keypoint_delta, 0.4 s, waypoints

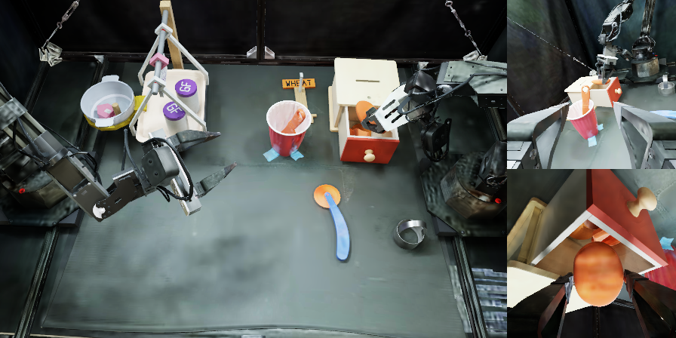R 269 695 561, -28 90 32, -77 -1 -64, 50. L -54 584 395, 87 3 49, 46 33 -82, 54. Camera 812, 0 85 52, 100 0 0

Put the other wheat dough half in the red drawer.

R500507497468501473532501526 L500500500502502496498499504
